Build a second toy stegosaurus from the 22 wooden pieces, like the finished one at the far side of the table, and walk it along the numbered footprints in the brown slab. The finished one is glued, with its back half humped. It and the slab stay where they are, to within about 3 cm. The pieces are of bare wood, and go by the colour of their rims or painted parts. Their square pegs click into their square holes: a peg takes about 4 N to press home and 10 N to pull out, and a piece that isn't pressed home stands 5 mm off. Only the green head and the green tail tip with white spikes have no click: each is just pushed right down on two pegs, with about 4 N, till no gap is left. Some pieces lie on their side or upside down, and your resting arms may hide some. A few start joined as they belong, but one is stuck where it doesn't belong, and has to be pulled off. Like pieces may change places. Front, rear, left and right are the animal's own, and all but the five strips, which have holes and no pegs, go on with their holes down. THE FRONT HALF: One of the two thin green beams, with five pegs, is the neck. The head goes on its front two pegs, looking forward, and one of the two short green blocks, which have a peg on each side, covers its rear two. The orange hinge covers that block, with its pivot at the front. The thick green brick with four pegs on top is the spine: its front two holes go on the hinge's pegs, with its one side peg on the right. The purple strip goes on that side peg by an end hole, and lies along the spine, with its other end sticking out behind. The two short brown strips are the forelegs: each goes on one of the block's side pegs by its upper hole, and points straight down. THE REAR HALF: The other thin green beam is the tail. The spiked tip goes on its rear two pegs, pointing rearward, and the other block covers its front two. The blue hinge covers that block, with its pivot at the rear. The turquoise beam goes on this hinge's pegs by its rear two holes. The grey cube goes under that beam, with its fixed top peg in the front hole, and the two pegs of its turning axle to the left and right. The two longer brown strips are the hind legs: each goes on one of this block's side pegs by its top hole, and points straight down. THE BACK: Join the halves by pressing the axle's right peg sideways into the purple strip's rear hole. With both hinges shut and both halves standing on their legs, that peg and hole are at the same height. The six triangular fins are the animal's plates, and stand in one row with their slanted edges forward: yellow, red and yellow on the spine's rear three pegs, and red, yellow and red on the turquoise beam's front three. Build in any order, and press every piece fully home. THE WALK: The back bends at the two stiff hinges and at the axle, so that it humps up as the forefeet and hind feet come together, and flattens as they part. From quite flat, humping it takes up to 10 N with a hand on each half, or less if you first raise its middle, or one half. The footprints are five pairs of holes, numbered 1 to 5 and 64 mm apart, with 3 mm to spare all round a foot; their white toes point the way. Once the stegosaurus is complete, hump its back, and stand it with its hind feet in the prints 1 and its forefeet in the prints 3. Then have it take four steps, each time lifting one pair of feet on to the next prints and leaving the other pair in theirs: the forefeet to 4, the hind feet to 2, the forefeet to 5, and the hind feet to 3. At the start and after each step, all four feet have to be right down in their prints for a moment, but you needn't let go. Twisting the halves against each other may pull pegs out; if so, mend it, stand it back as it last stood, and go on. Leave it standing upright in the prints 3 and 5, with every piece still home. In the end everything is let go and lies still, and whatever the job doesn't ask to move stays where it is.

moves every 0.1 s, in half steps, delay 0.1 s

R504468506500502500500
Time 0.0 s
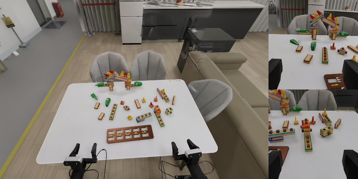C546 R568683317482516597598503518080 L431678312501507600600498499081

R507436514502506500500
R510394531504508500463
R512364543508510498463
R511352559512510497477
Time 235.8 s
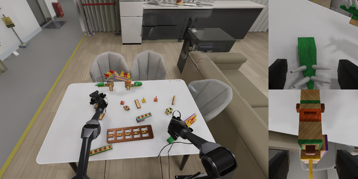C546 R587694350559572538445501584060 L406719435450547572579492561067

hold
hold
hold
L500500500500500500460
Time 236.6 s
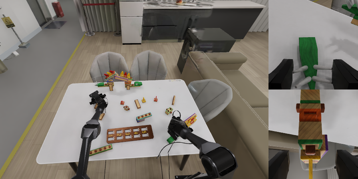C546 R587694350559572538445501584060 L406719433449548571579493561051

L489498475502500498460
L489498479
L493498482
L495498486
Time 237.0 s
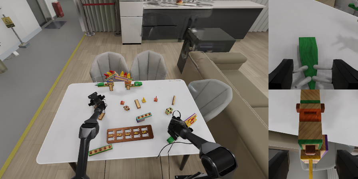C546 R587694350559572538445501584060 L404720430449548572579492561051

L495498486
L493498484
L491496482
L493496486
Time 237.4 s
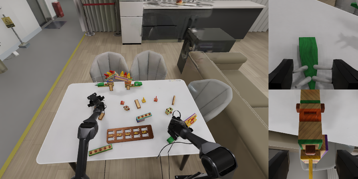C546 R587694350559572538445501584060 L404720428450548572579492561051

L494498492
L496498496
L496498496
L496498496
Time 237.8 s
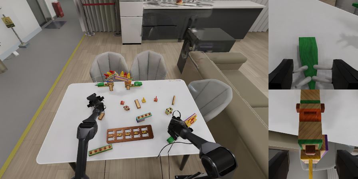C546 R587694350559572538445501584060 L403719427450548572579492560051

L496498496
L496498496
L496498496
L496498498
hold
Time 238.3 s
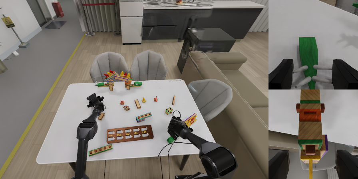C546 R587694350559572538445501584060 L403719427450548572579491561051

hold
L500500500500500502532
L500500500500500500532
L504498496500500500525
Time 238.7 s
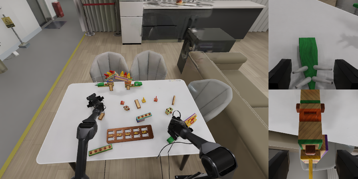C546 R587694350559572538445501584060 L403719427450548572579492560075

L508496490500500500506
L515492485
L519490481
L517488479
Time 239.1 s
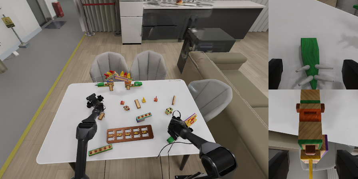C546 R587694350559572538445501584060 L403718425450548572579491561080

L521490479
L519494481
L515498487
L513500487
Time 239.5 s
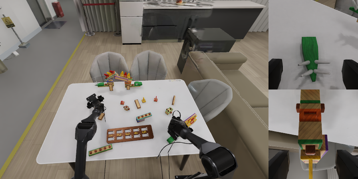C546 R587694350559572538445501584060 L405715422450548573579491560080

L513500487
L513500485
L513500487496498502500
L511502489
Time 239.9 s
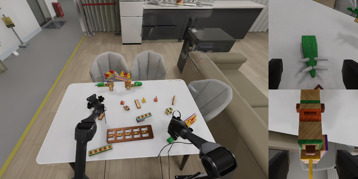C546 R587694350559572538445501584060 L407714420450548573579490560080

L506506492
L504508494
L502512494
L502512494
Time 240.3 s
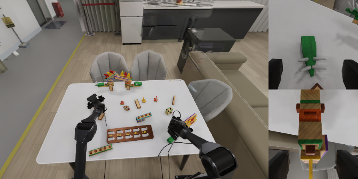C546 R587694350559572538445501584060 L407713420450548572579490561080

L502510494
L504510494
L504510496
L502508498
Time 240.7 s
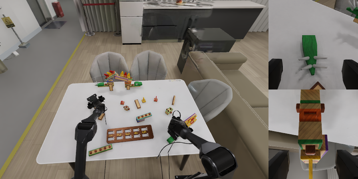C546 R587694350559572538445501584060 L408713420449548572579491561080

L500506500
L498506500
L498506500
L500504500
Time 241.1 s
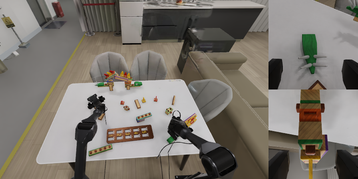C546 R587694350559572538445501584060 L408714419449548571579492561080

hold
hold
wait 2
L496502506492494498500
L493504512484486495500
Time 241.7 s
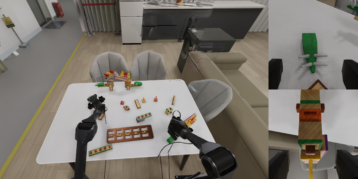C546 R587694350559572538445501584060 L407715419449549570578492562080

L493502514476482493500
L497502514472480491500
L497506516480488493500
L495510518490498496500
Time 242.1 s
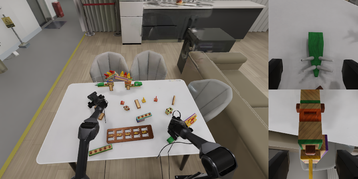C546 R587694350559572538445501584060 L405716421442560555569500572080

L495510522
L495502528506506498500
L493494528508506500500
L491490528508506500500
